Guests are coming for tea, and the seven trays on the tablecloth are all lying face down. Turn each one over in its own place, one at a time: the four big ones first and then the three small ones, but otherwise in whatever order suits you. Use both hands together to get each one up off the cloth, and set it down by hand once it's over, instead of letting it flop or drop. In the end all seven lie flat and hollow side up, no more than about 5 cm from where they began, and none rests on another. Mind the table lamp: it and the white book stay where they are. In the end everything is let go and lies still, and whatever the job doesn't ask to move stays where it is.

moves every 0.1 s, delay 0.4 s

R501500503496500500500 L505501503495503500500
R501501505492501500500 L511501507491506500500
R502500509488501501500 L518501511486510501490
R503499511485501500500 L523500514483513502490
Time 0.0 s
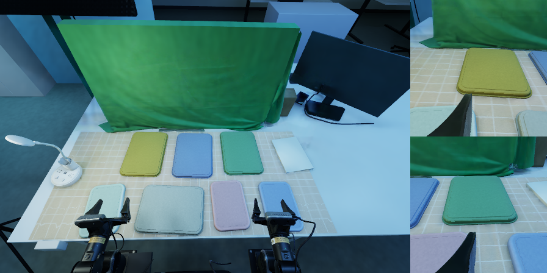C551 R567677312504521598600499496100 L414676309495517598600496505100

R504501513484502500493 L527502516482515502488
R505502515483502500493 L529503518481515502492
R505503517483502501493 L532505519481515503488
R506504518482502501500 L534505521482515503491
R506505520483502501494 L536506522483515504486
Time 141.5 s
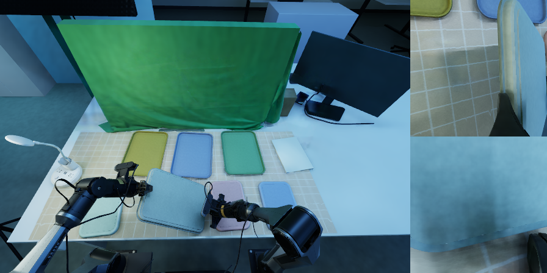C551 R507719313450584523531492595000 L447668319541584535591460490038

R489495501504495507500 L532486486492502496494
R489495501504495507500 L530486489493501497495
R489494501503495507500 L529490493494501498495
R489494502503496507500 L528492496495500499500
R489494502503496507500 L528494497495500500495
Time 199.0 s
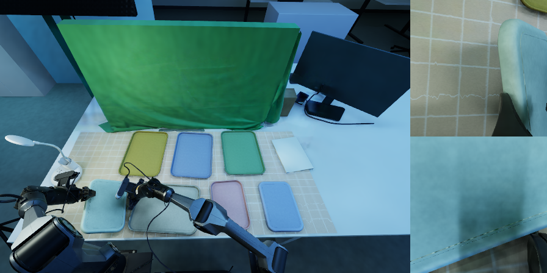C551 R409719328433573510513499599000 L379689320516590540597478510035

R493491493501497507500 L517494498503496498492
R493491493501497506500 L515497496503495497494
R494491494500497506500 L513500496504495496494
R495491494500498505500 L511502497504495496500
R495491494500498504500 L508505497502496496500
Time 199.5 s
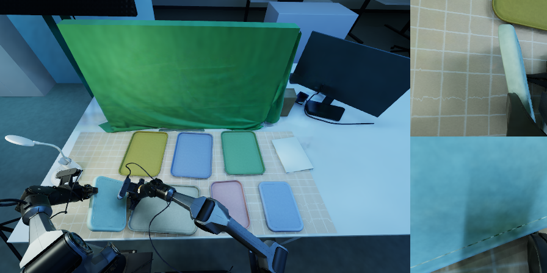C551 R409719328428569508510499600000 L387681320515587547597479509021

R495492494500499503500 L505506497502496497500
R495492494500499503500 L503507497502496498500
R496491494500499503500 L501508496501496498500
R496492495500499503500 L497508497500497499500
R497493495 L494508498499497500500
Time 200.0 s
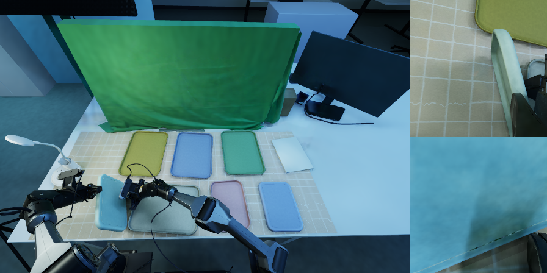C551 R409718328425566506507499600000 L394677321517582555596473510016

R497493496 L491509498499497502500
R497493497 L489510497498496502500
R497493497 L488510497498496503500
R497494497 L488510497498496503500
R498495498 L487510497498496503500
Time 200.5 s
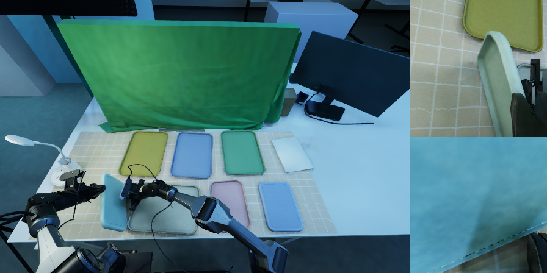C551 R408718327424565506508500600000 L397676321520578559595469508016

R499497499 L487510497497496503500
L487510497497496503500
L486510497497496504500
L486510497497496504500
L486510497497496504500
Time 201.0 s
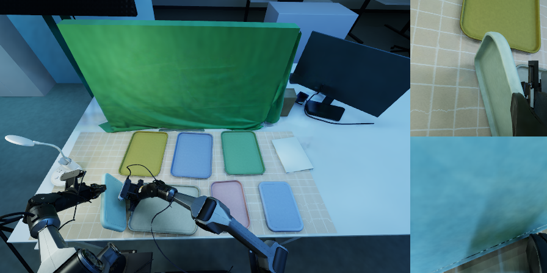C551 R408717326423564505507500600000 L398676321521578560595469508016

L486510497498496503500
L486510497498496503500
L486510497497496504500
L486510497497496504500
R501499501500499500500 L486510497498495503500
R502498500500499501500 L486510496498494503500
R503497500500498502500 L486510495499493503495
R504497499500498503500 L486511494500492503495
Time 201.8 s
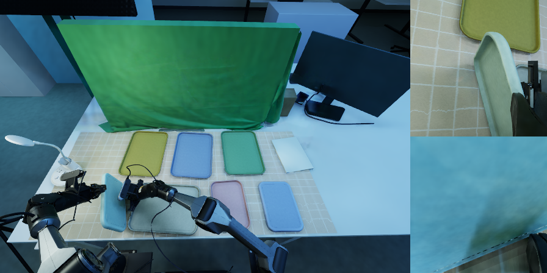C551 R408717326423564505507500600000 L398676321521577560595469508016

R510490501501494505515 L487511495500491503500
R516482503502490507515 L488511496500491503500
R519476506502486510531 L487510497499490504500
R520475507501484511522 L486510499499489504500
R519482511500487510521 L485510499499489505500
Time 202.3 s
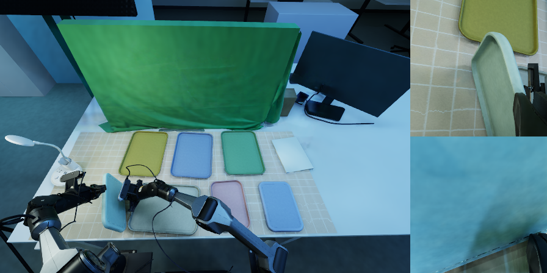C551 R408713324420560501502500600004 L399675321521575562594467509011

R518491512500490508512 L484510499499489505500
R516496511500492507516 L483509500499489505500
R515497510499492507511 L483509500499490505500
R513494509498492509526 L485508501500489505500
R511491508497493512521 L486507501501488505500
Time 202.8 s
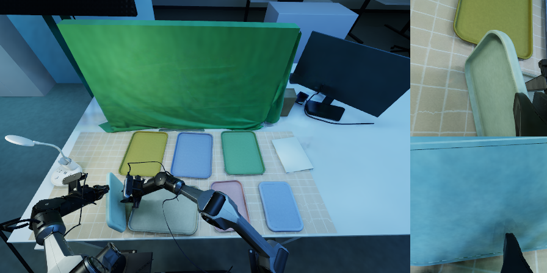C551 R410699322412545485481495598044 L402675321519573565593465512011

R507495510498495510510 L490504503501487505500
R500500500500500500500 L500500500500500500500
R500500500500500500500 L500500500500500500500
R501502503 L496498500501502503500
R504503506 L488496505503497505500
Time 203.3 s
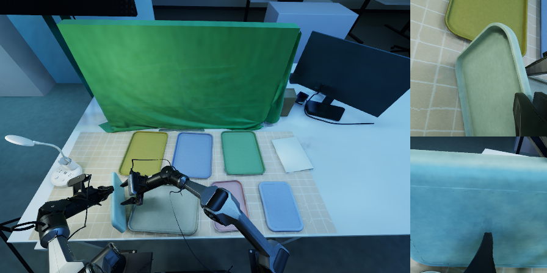C551 R411691321408530473470492595074 L408677320525573564590458512011

R505504510 L481495509504494507500
R505504510 L479494510504494507500
R506504510 L479495510504494507500
R506504510 L479496510504494507500
R505504509 L479497510504494507500
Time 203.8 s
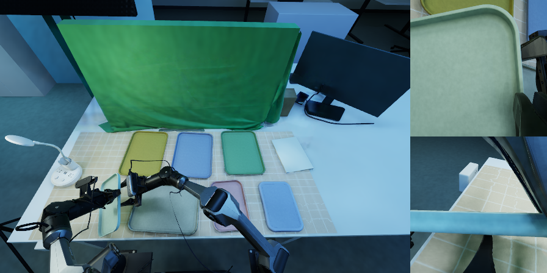C551 R410690319409530473469491595074 L413678318532573561588454509011

R504504507 L483498509503494506500
R503504504 L485498508503495505500
R502504501 L486499507502495504500
R501504500 L486500507502495504500
R501504500 L486500507502495504500
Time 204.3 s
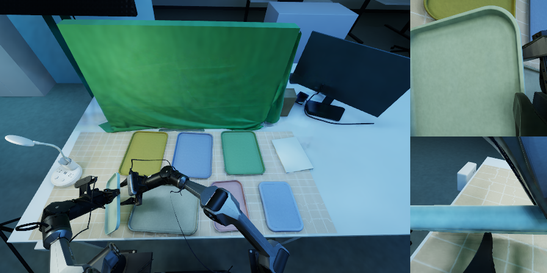C551 R411690320408530474470491595074 L412678319529573562590457509011

R501504500 L486500507502495504500
R501504500 L487499506502495504500
R500503501 L488499506502496504500
L488499506502496504500
L487499506502496504500
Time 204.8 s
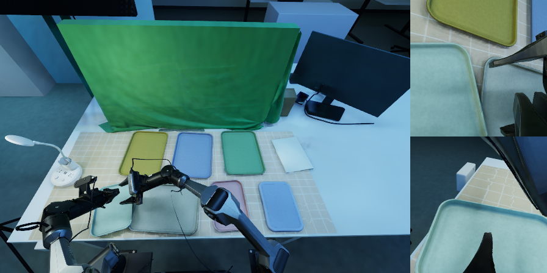C551 R411690320408529473470491595074 L412679319529573562590457509011

L489499505502496503500
L492499504502497502500
L496499502
L498499501
hold
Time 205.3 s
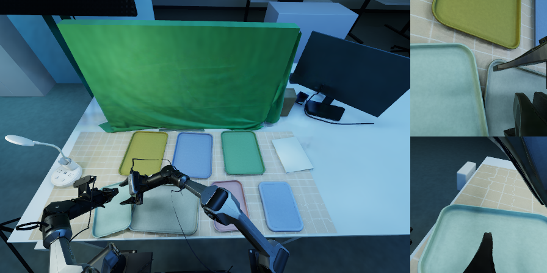C551 R411691320408530473470492595074 L410679320526573563590459511011

hold
hold
hold
hold
hold
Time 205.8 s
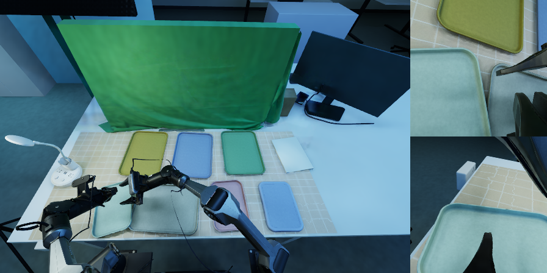C551 R411691321408530473470492595074 L409679320524573564591459511011

R516500500498501496500 L493503498497500501500
R530499501496503492500 L487507496495500501500
R530498501496503492500 L487506496495501501500
R534496502496503492500 L485508495494502502506
R538497501496503492500 L485509493493503502506
R544499500495504490500 L484511492492503502500
R533498499496503493500 L489509493494503502500
R534498498496503493500 L488510493494502501500
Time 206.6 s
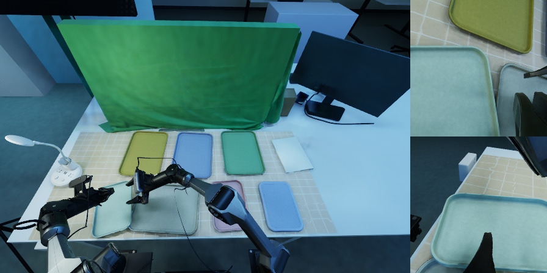C551 R420691322410536475472498596074 L404681320522575562591461515013

R538499498496503493500 L486510493494502502500
R544500498496504492500 L484512493493502502500
R534499499497503494500 L488509494494503501500
R534499498497503494496 L487509494494502502507
R537500497496504494500 L485511493494502502507
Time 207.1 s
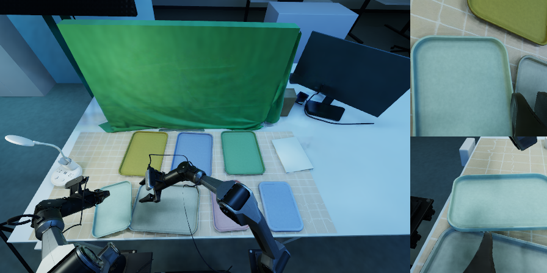C551 R436690323414545478478506597074 L398685318522581555591463519016

R544501497495505493500 L483513492493502502500
R534500498496504494500 L485510494494502502500
R534500498497504494500 L485510495494502503500
R538501497497505494500 L483511494494501503500
R544502497496506494500 L481513493493501503500
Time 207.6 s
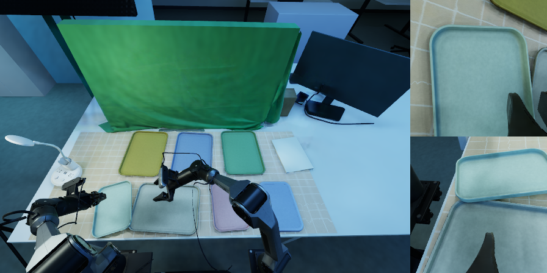C551 R451690324417552482486512598072 L392690316522585548591464520023

R534501497497505495500 L485510495495501503500
R534501497497505495500 L485511495495502503500
R538501497496506495500 L483512494494502503500
R544502497496507494500 L481514493493501503500
R534502497497506496500 L485510495495501503500
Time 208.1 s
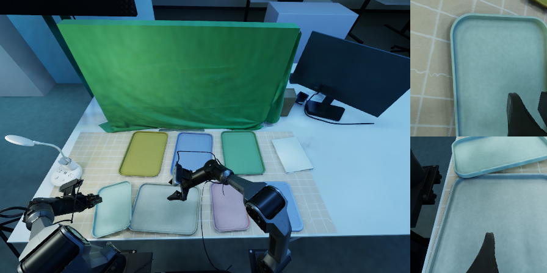C551 R466690326420558487496516599072 L387695314522589541592467523023

R534502496497506496495 L485511495495501503500
R537503496497507496495 L483512494494501502500
R543503497496509495500 L481515494494501502500
R533503496497507496500 L485511495495501503500
R533503496497508496500 L488509495496501503500
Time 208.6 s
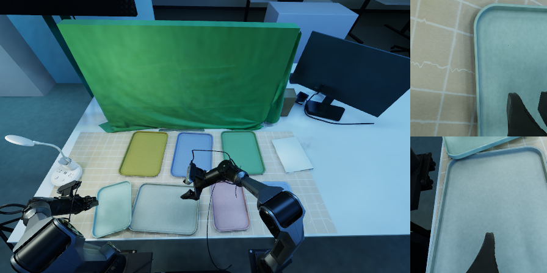C551 R481690327422562492506520598070 L381700312520591535592470524023

R537503496497509496500 L489507496496502502500
R543503497496511495500 L489508496496501502500
R533503496497508496500 L491506497497501502500
R533504496497509497500 L494503497
R537504496497510497500 L496500498
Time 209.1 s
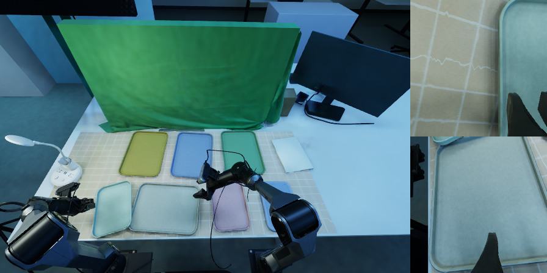C551 R496690328425567501520522595067 L376704311519594530593473526023

R542504496497512496500 L497500498
R531504495497509497500 L497500499
R531504495497510497495 L497499499
R536505496497512497495 L498499499
R542505496496514496500
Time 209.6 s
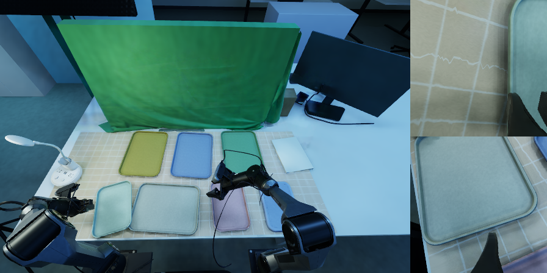C551 R513691329430571511537523590067 L375706310519594528593474526023

R528504495497509497500
R528505495497509497500
R533505495497511497500
R538506496497514497500
R540506496496515497500
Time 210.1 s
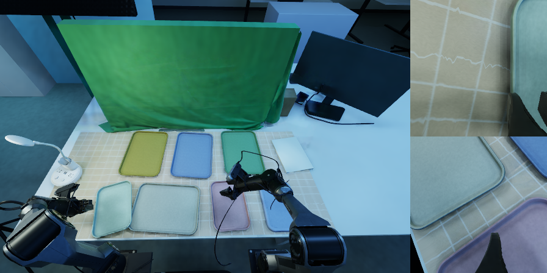C551 R527691330436574521553523582063 L374706310518595527594475525023

R541506496496515497500
R540506496496515497500
R539506496495514497500
R540506496495514497500
R541506496495515498500
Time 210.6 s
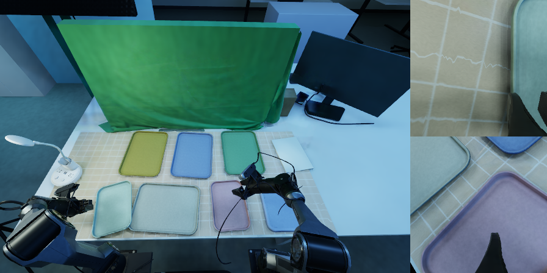C551 R544692331445578531569522569063 L374706310518595527594475525023

R541505498496514498500
R542505500496514498500
R543506501495513498500
R531505500496509498500
R530505499495509499500
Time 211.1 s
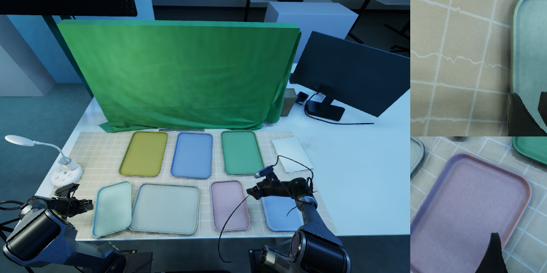C551 R561694331456581538584522550063 L374706310518595527594475525023

R534506500495509499500
R541506500495511498500
R531505500496508499500
R531506500496507499500
R534507500496508499500
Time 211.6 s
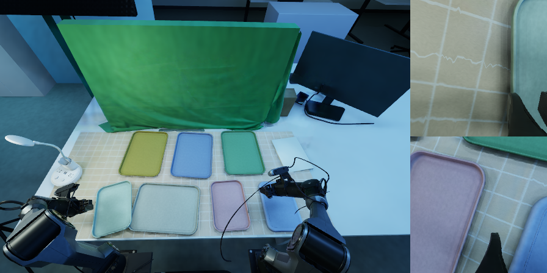C551 R577695332465585540591522535063 L374706310518595527594475525023

R540507500495509498500
R530506499496507499500
R530506500496506499500
R530506500496505499500
R531506500497505498500
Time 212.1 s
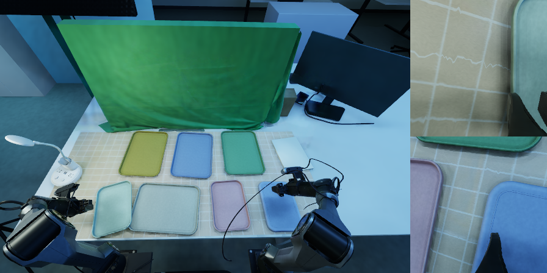C551 R593697333473588540596520521063 L374706310518595527594475525023

R527506499497505499500
R521505499497504499500
R516505499498503499500
R513505499
R510505499498501500500
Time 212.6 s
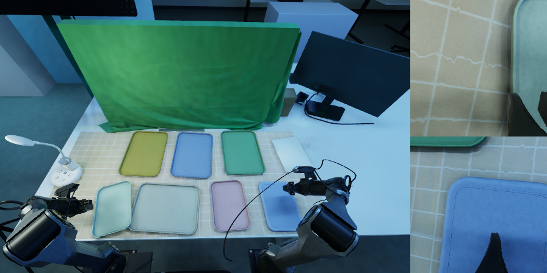C551 R606699334478590538598518512063 L374706310518595527594475525023

R510504500
R508504500498501500500
R508504499
R508503499499501500500
R505503499
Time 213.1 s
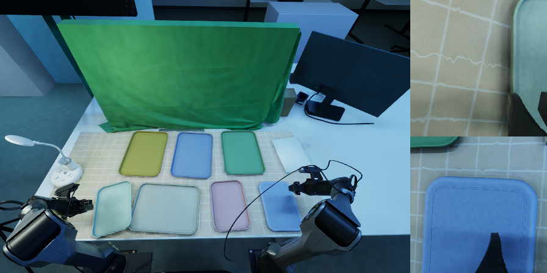C551 R612700334481591537598517508063 L374706310518595527594475525023

R502503499
R500503499
R500502499
R500502499
R500502499
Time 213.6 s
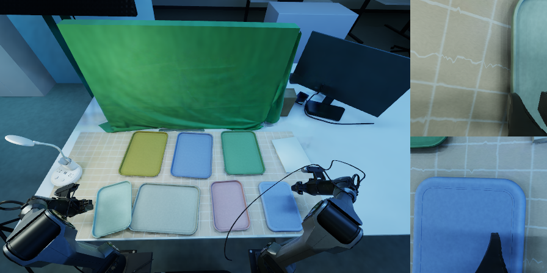C551 R615700334482591537598517507063 L374706310518595527594475525023

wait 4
L501508500
L502515501
L503519500500499499500
L505517500
L506514501
L507513501
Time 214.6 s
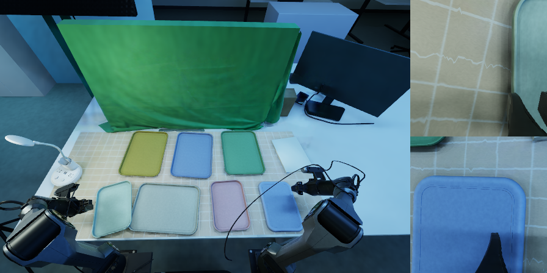C551 R615701334481591537598517507063 L373707310516595527594476526023

L507513500
L508513500
L507511500
L507511500
L507510500
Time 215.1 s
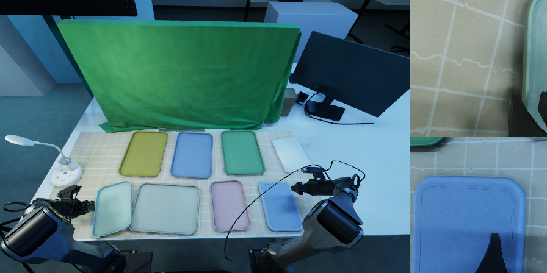C551 R615701334481591537598517507063 L374712310516595528593476527023

L507508500
L507506500
L506505499500501498478
L506504499500501498478
L506504499500500498492
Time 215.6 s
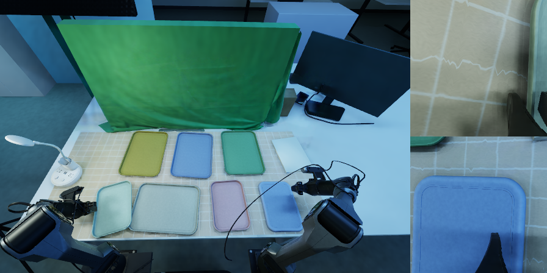C551 R615701334481591537598517507063 L374714310516595528593476527023

L506504499
L506504499
L505504498
L505504498
L504503498
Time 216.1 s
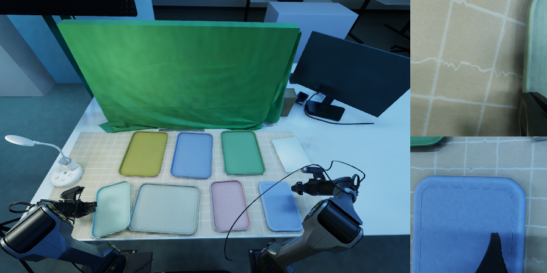C551 R615701334481591537598517507063 L375714311516595528593476527003

L504503498
L504503498
L504503497
L504503498
L504503498
L504503497
L504503497
L504503498
L504503498
L504503497
L504503497
L504503497499500499514
L504503498499500499514
L503503497499501499509
L499500500
L497498502
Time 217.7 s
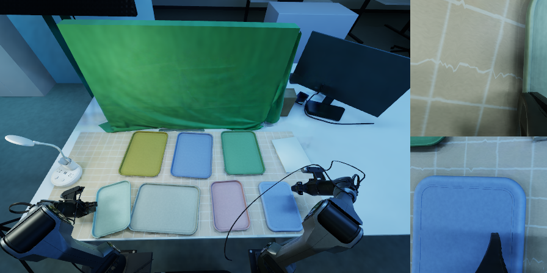C551 R615701334481591537598517507063 L375715311516594529593475527006

L496498502
L496500502
L495502503
L496501502
L496500502
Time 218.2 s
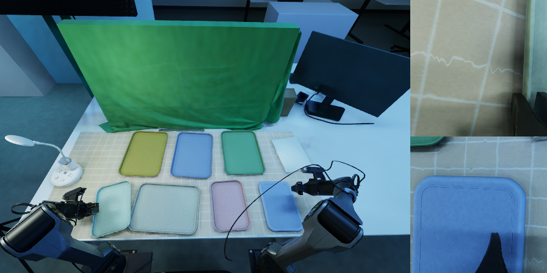C551 R615701334481591537598517507063 L376716310518594528593474527015

L497499502
L497499502
L497499502500499500485
L497499502500499500485
L498499502
